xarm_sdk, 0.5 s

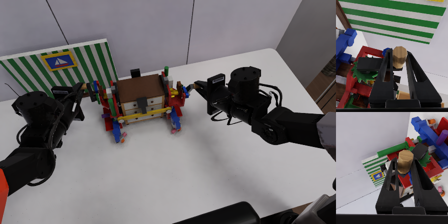R 418 -160 164, 85 34 -41, -44 2 -90, 16. L 492 166 174, 89 -36 -27, 28 -3 96, 15. Camera 58 25 663, 51 -13 -85, -26 -97 0
right.set_servo_cartesian([418.2, -160.0, 163.9, -114.5, 9.7, -72.3])
right.set_gripper_position(141)
left.set_servo_cartesian([491.8, 165.7, 173.9, 105.6, 4.2, 69.0])
left.set_gripper_position(134)

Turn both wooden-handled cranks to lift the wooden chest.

right.set_servo_cartesian([418.2, -160.1, 164.1, -114.4, 9.7, -72.3])
right.set_gripper_position(0)
left.set_servo_cartesian([500.3, 164.8, 172.0, 115.7, 8.1, 70.2])
left.set_gripper_position(0)
